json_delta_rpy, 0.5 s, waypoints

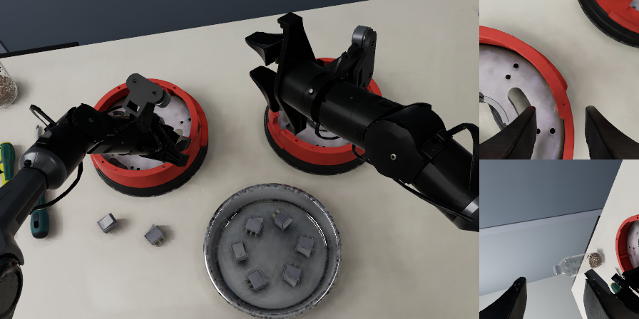R 395 -60 354, 80 53 -30, -32 -5 -95, 44. L 424 85 113, 33 -52 -78, -71 -69 16, 38. Camera 14 -12 852, 43 -1 -90, -12 -99 -4

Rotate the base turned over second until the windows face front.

{"right": {"rotation": {"roll": 0.0, "pitch": 0.1, "yaw": 0.1}}, "left": {"position": {"x": 60.6, "y": -9.0, "z": 3.7}, "rotation": {"roll": 9.4, "pitch": 7.5, "yaw": 36.0}}}
